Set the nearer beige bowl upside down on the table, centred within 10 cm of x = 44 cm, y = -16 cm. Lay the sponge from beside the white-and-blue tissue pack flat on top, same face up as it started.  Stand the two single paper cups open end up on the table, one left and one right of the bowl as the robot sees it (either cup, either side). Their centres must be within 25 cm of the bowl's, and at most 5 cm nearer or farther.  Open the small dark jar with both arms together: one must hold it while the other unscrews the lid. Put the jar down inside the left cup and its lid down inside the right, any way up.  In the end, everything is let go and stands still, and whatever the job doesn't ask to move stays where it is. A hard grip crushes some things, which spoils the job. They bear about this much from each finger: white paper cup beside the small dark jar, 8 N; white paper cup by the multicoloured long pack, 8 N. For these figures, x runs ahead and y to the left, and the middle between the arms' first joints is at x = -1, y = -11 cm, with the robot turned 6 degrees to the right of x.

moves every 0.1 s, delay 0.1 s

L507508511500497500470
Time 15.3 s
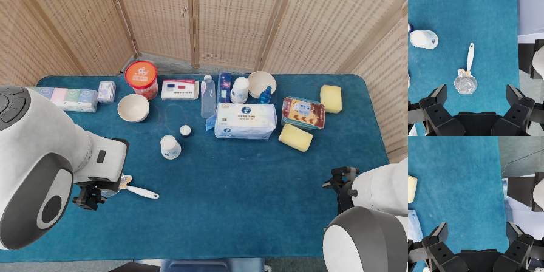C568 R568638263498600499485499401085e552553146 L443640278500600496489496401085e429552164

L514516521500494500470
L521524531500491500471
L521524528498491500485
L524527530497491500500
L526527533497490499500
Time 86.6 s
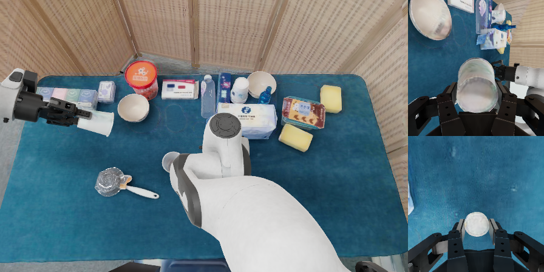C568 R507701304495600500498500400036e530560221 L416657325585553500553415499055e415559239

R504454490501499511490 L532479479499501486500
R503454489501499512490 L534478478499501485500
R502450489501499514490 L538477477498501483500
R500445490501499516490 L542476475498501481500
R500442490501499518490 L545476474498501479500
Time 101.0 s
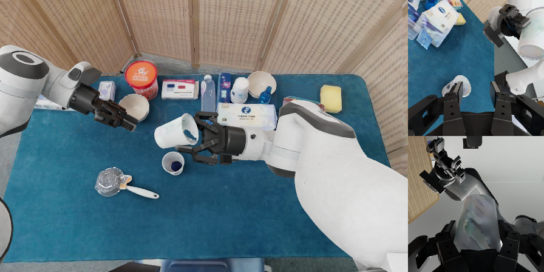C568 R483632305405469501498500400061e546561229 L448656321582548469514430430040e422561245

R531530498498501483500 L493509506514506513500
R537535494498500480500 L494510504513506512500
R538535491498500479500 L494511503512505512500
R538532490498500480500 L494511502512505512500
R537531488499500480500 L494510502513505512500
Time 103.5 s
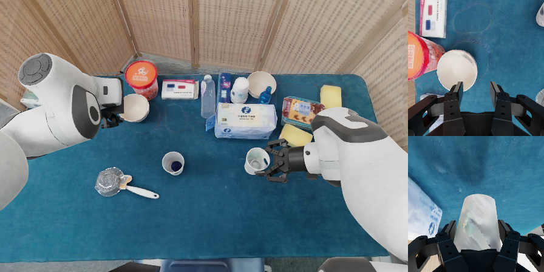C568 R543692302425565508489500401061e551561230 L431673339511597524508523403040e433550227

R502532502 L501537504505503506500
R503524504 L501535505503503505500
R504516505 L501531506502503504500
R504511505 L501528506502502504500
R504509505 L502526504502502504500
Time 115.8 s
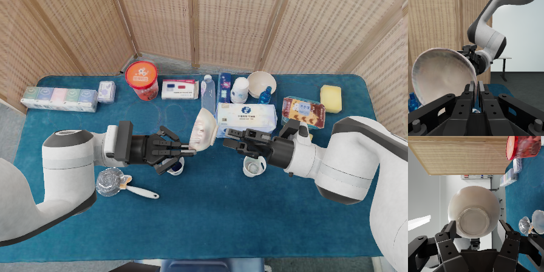C568 R513643307404500529500600500062e558551214 L492643298600498500500500400006e429549225

R501497498 L500498499
R500497498 L500498499
R500497498
R500497498
R500497498
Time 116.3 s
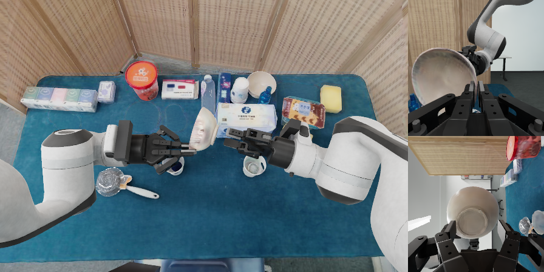C568 R513643307404500529500600500062e558551214 L492642298600499499499501400006e430549224

R500497498
R500498497
R500499497
R500501497
R500501498
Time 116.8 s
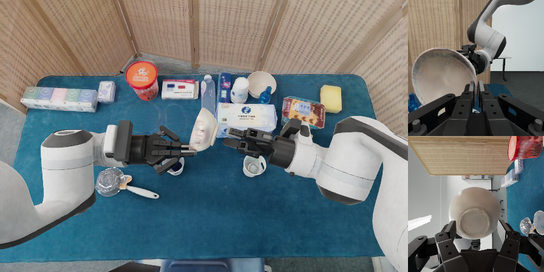C568 R513642307404499529499600501062e558551213 L492642298600499499499500400006e430549223

hold
hold
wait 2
R494500500499501499500
R489498500
R486497500500502499500
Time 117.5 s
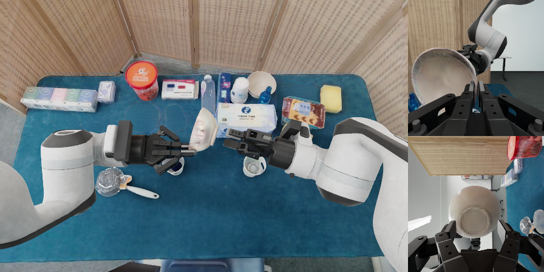C568 R513642307404500529500600500062e558551212 L492642298600499500500500400006e430549223

R485496501
R488496501500503499500
R489498502
R489499503
R489499504
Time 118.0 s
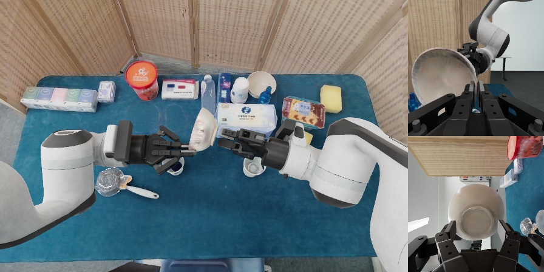C568 R509641306405501531501600500062e558550210 L492642298600499500500500400006e430549223

R489500504
R491501504
R493501503
R496501503
R497501503
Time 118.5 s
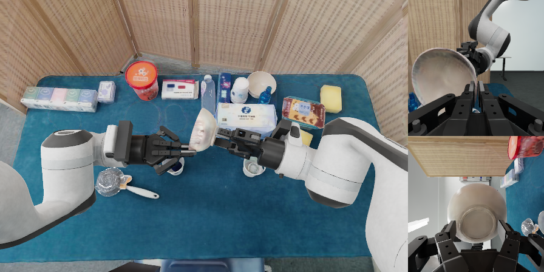C568 R506641307405501531501600500062e557549209 L492642298600499499499500400006e430549223

R497501503
R497501503
R497501503
R498501502
hold
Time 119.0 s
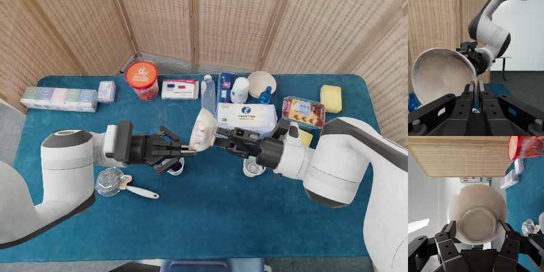C568 R505641307405501532501600500062e557549209 L492642298600499499499500400006e430549223

R502501501
R502501501
R502501501
hold
hold
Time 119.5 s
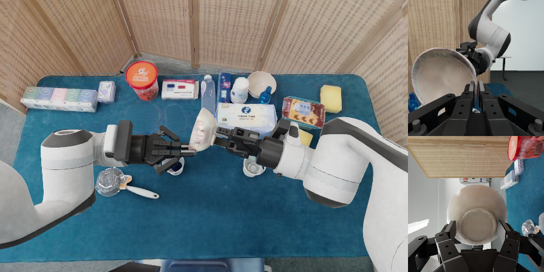C568 R506641307405501532501600500062e557549209 L492642298600499499499500400006e430549223

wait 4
R500501500500499500494
R500501500500499500494
R500501500500499500494
hold
hold
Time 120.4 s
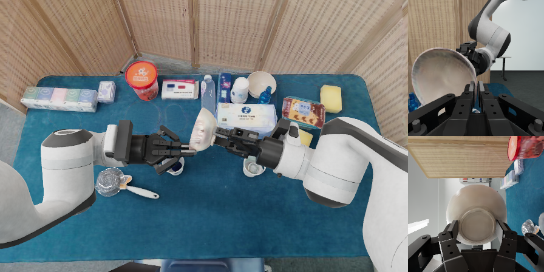C568 R506641307405501532501600500056e557549209 L492642298600499499499500400006e430549223

hold
hold
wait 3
R500500501500500500484
R500500501500500500484
R500500500500500500484
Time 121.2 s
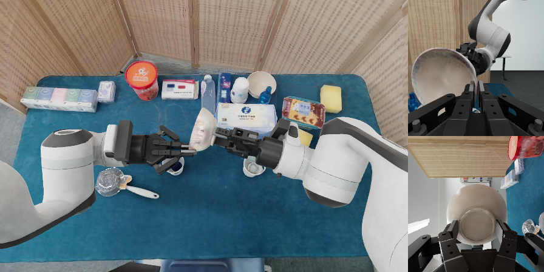C568 R506641307405501532501600500053e557550210 L492642298600500499499500400006e430549223

R499499500500500500490
R499499500500500500490
R499499500500500500490
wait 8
L501500499500500500528
L501500499500500500528
L501500499500500500528
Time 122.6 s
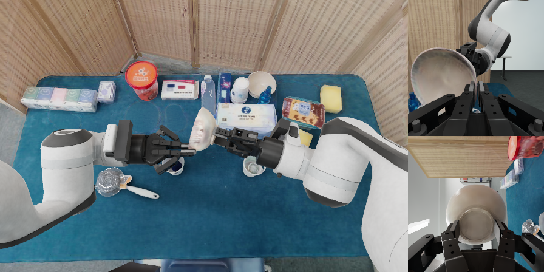C568 R506642308405501532501600500050e557550210 L492642298600500499499500400011e430549223

L500500500500500500518
R503501500 L498500500500500500506
R504501500 L498500501
R504501500 L498500501
R504501500 L498500501
R503501500 L498500501
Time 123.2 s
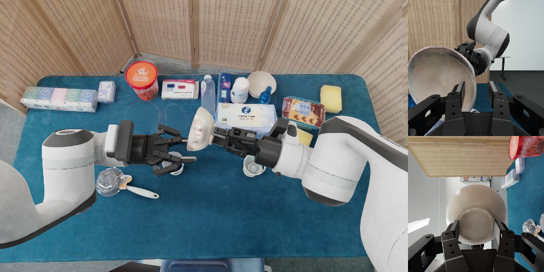C568 R505641308405501531501600500050e556550210 L493642298600500499499500400034e430549223

R502501499 L498500501
R501501499 L498500501
hold
hold
hold
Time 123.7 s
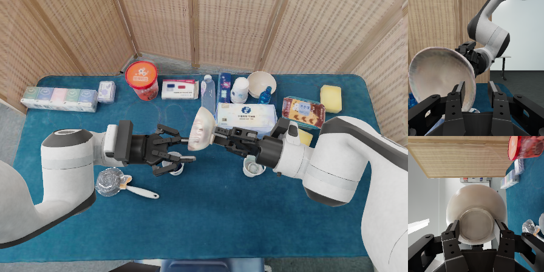C568 R506641308405501532501600499050e557550210 L492642298600500499499500400034e430549223

L485500500
L470500500
L467499502
L460496505
L458494507
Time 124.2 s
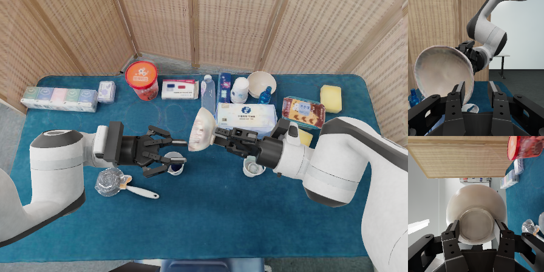C568 R506642308405501532501600499050e557550210 L485643297600501499499500400034e428549223

L462494507
R500502499498501496490 L461492509
R501506498494503491490 L460491510
R501507497492504489490 L459490511
R499505493491504487490 L456489512
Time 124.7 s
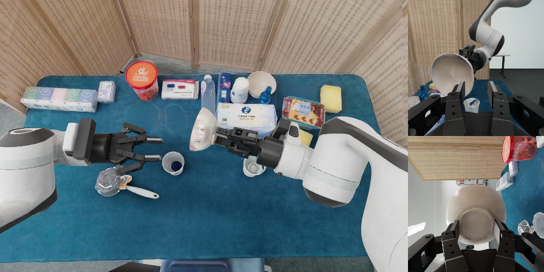C568 R507645309407509535507600495050e557549208 L468639298600501499499500400034e424549223

R497503490490504487490 L455489513
R497503489490503486490 L456490513
R498505488488504484490 L470493511
R499508488487504482490 L484497509
R499510488486505481490 L496500506
